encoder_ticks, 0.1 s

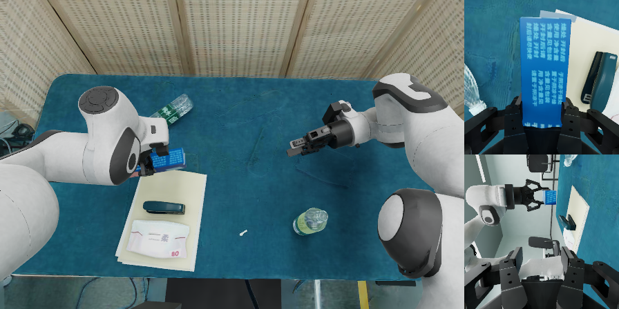R joints -14 49 -2 -90 60 68 -101, 543 -165 172, -36 93 -5, 1 -5 -100, 50. L joints 0 6 -1 -138 0 144 30, 492 241 133, 0 -1 -100, -97 -24 1, 41. Camera 240 -7 878, 36 2 -93, 6 -100 0
1889,2603,2022,1030,2733,2819,904,50,2051,2112,2034,472,2044,3686,2393,41

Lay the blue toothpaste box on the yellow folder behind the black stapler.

1889,2603,2022,1030,2733,2819,904,50,2032,2115,2006,437,2051,3725,2479,1
